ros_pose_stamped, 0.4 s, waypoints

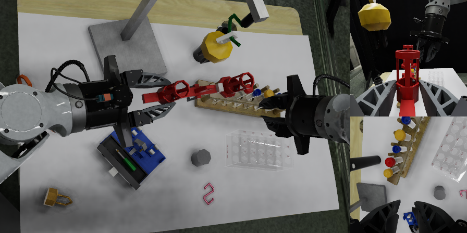R 328 -288 213, 29 16 -94, -92 -21 -32, 22. L 350 -63 262, 17 -98 -13, -98 -16 -13, 29. Camera 149 203 924, 22 -38 -90, -10 -93 37
right_pose: {position: {x: 0.3282, y: -0.2882, z: 0.2130}, orientation: {x: -0.775, y: 0.609, z: -0.069, w: 0.154}}
right_gripper: {position: 0.0221}
left_pose: {position: {x: 0.3499, y: -0.0629, z: 0.2624}, orientation: {x: 0.544, y: -0.518, z: 0.532, w: 0.391}}
left_gripper: {position: 0.0290}

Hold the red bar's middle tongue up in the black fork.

right_pose: {position: {x: 0.3275, y: -0.2888, z: 0.2137}, orientation: {x: -0.775, y: 0.609, z: -0.069, w: 0.154}}
right_gripper: {position: 0.0232}
left_pose: {position: {x: 0.3821, y: -0.0443, z: 0.2704}, orientation: {x: 0.563, y: -0.429, z: 0.561, w: 0.429}}
left_gripper: {position: 0.0005}
